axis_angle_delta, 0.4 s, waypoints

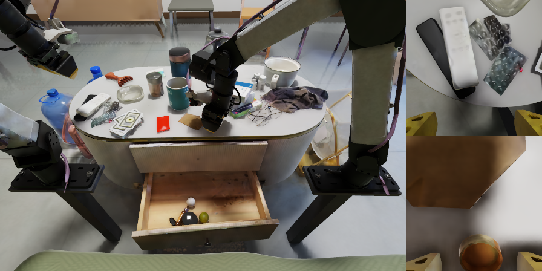R 197 -37 479, 6 13 -99, 91 -42 0, 51. L 238 400 635, 30 -15 -94, -42 -91 1, 55. Camera -276 -8 900, 71 1 -71, 1 -100 0

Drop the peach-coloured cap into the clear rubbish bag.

right position: 0.1 0.1 -0.4; rotation: 0.67 -0.73 -0.15 0.5; gripper: 4.0
left position: -0.1 0.0 -0.1; rotation: 0.78 -0.39 0.50 0.4; gripper: 5.6
